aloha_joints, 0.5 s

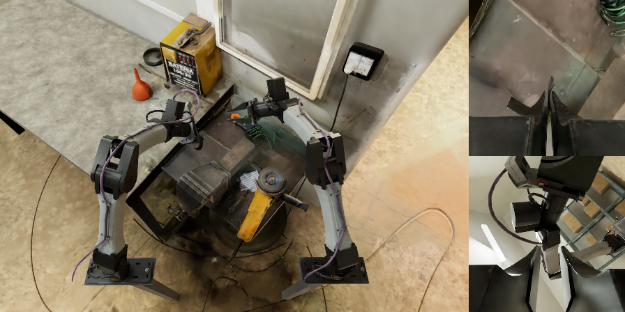R joints 17 142 122 -24 -61 94, 498 -11 273, 8 94 -34, -71 -18 -68, 23. L joints -18 129 92 -15 15 -27, 495 117 125, 50 -42 -76, -6 -89 46, 3. Camera -148 -18 1065, 51 -1 -86, 0 -100 0
[-0.319, 2.249, 1.608, -0.257, 0.255, -0.475, 0.03, 0.302, 2.480, 2.137, -0.415, -1.059, 1.649, 0.26]

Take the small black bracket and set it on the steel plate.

[-0.431, 2.475, 1.802, -0.492, -0.140, -0.402, 0.00, 0.302, 2.484, 2.143, -0.424, -1.059, 1.649, 0.27]
